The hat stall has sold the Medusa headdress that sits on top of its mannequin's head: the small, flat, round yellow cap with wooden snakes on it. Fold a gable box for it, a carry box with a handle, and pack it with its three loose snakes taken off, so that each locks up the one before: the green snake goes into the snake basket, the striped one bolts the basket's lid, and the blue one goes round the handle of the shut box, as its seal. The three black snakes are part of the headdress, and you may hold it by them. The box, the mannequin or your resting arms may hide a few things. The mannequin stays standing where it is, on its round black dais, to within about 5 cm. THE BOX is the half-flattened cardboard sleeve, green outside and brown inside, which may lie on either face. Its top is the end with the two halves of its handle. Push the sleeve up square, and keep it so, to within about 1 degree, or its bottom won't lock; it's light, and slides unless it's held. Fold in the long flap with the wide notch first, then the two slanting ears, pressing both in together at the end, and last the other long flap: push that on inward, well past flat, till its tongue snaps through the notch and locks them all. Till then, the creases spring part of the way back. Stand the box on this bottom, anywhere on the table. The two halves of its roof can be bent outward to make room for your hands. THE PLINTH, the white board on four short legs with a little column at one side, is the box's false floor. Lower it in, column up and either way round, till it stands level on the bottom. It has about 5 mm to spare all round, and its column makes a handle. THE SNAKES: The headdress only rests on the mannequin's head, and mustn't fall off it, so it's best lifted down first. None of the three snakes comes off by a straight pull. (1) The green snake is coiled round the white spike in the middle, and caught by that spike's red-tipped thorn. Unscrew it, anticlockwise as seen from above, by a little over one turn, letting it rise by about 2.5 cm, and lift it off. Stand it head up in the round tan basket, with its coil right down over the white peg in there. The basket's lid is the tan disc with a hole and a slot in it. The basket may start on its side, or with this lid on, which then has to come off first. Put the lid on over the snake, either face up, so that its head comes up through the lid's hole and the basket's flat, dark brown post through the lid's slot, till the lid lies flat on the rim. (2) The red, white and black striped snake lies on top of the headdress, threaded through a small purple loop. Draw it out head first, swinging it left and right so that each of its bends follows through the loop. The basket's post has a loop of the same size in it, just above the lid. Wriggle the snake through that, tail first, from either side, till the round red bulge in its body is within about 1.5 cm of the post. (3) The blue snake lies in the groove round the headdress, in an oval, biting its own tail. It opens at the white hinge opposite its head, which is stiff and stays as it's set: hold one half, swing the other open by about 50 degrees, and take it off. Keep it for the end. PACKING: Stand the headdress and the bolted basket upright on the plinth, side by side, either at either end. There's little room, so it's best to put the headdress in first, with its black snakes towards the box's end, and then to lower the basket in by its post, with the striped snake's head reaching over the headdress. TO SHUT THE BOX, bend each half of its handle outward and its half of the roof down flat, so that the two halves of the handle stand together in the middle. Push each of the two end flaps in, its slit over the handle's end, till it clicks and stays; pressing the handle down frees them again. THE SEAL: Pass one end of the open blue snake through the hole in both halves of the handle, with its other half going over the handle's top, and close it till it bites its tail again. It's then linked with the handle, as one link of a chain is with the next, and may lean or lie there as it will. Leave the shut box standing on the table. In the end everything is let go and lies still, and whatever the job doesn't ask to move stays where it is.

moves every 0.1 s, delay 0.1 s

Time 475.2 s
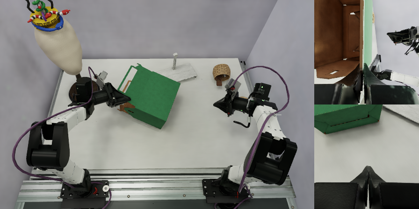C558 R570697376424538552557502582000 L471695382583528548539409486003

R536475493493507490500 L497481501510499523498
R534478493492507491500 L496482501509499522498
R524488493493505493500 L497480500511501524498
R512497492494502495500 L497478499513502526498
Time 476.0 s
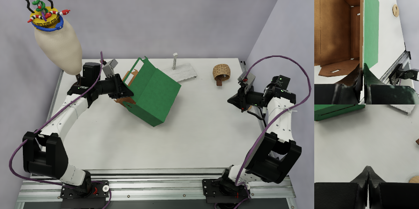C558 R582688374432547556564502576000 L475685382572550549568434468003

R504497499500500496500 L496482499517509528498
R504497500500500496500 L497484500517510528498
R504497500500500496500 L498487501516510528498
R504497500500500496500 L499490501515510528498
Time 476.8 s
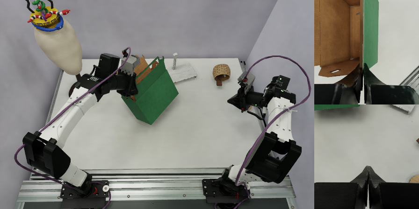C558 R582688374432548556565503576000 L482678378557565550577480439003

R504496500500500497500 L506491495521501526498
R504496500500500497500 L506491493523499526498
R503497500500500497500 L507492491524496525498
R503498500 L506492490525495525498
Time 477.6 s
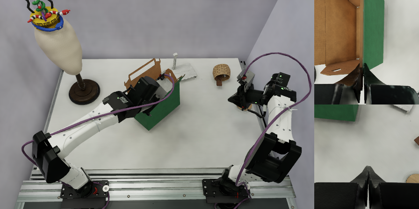C558 R580686375433551555564501577000 L496682366536568564568528432003

R474473510499502498500 L495494503513493506498
R475471511499503497500 L500493498514494509498
R470466514499503496500 L504495495516494511498
R473474510500502498500 L502494498514495509498
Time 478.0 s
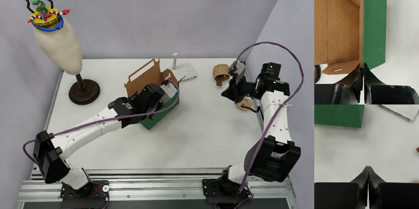C558 R572678378434554552563501578000 L498684364531565569567537435003

R474479510498504498500 L501497502514494510498
R474483510496505499500 L499501503515493512498
R468476515497505498500 L501503500517493515498
R472480512498503499500 L500502500514494513498
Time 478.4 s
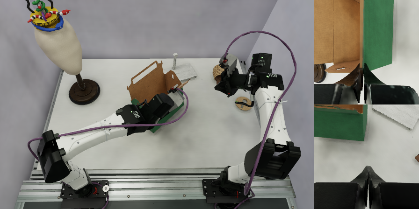C558 R563671381436556552562499578000 L502684361527560575564547439003

R471490510497504499500 L499502500515494514498
R469499510496505499500 L498502501516493514498
R461499513496504498500 L500503499518494516498
R453499515499503499500 L502506496518494517498
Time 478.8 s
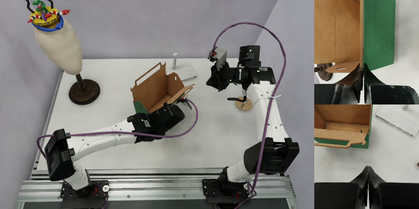C558 R553668383437559550562501578000 L506687358521556580558559444003

R455500518501504499500 L502506496518494518498
R460502518502506500500 L499504498518493517498
R470501517503506500500 L495500501516493514498
R474500518503506501500 L493500501514494513498
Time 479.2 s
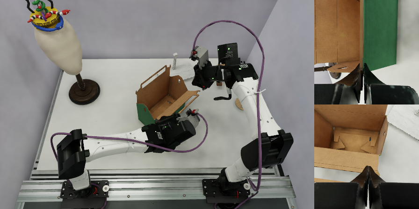C558 R539671385437563546561502579000 L511691355515547587550572452003

R478498517504505501500 L493500501512495512498
R477497516504504501500 L493501501512495512498
R478496514504503501500 L493501500511496512498
R480493513505503502500 L492501500510496510498
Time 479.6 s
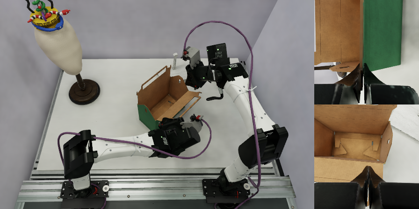C558 R533673387439565546563503578000 L512692354511541590546579458003

R483492512505503502500 L492501501508496509498
R485491512506503502500 L492501501507496508498
R485491512505502502500 L493502501507496508498
R484492511505502502500 L493502500507496508498
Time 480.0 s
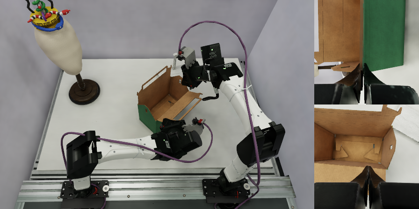C558 R529674388440565547563502577000 L513693353509538592542582462003

R484492511505502502500 L494503500507496508498
R487492509505502502500 L493502500506496507498
R490491509505502502500 L492502501505496506498
R492490509505502503500 L491501501504496505498
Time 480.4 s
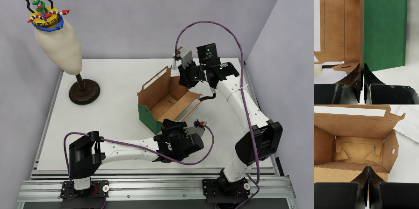C558 R527675389440565547563502577000 L513693353508535593539585465003

R493489509505502503500 L491501502503496504498
R493489509505502503500 L491501501503497504498
R493490509505501503500 L491501501503497504498
R493490509505501502500 L491501501503496504498
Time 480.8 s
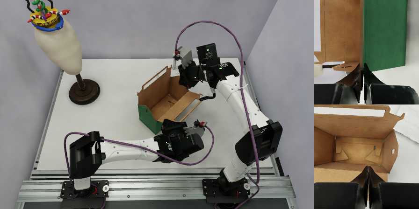C558 R527675389441565547564502577000 L513693353508535593539585465003

R493490509505501502500 L491501501503497504498
R493490508505501502500 L491501501503497504498
R493490507505501502500 L491501501503497504498
R493491507505501502500 L491501501503496504498
R493491507505501502500 L491501501503496504498
R493491507505501502500 L492501501503497504498
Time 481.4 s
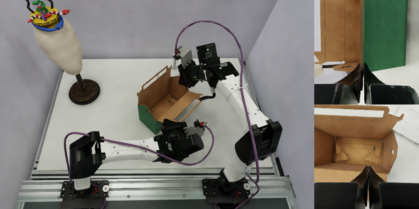C558 R527675389441565547564502577000 L513693353508535594539585465003

R493491507505501502500 L492501501503497504498
R493491507505501502500 L492501501503497504498
R494491506504501502500 L492501501503497504498
R496493505503501502500 L493501501502497504498
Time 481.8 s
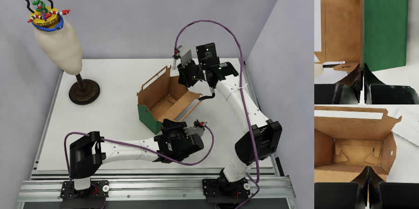C558 R526674390440564549564501577000 L513693353507534594539585466003

R498495503 L493501501502497504498
R499496502 L493501501502497504498
R500497501 L493501501502497504498
R500498501 L493501501502497504498
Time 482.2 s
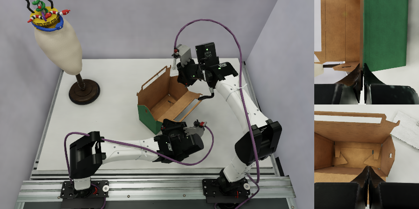C558 R525673391440562550564500577000 L513693353507534594539586466003

R500498501 L493501501502498504498
R500498501 L494501500501498503498
L495501500
L495500500
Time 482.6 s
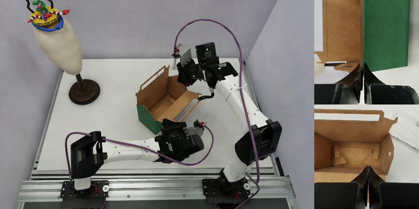C558 R525673391440562550564500577000 L512693353505533594539586468003

L496500500
L496500500
L496500500
L496500500
L496500500
R489507506500501499500 L496500500
R478516512499501498500 L496500500
R478517512 L496500500
R474524514497501498500 L497500500
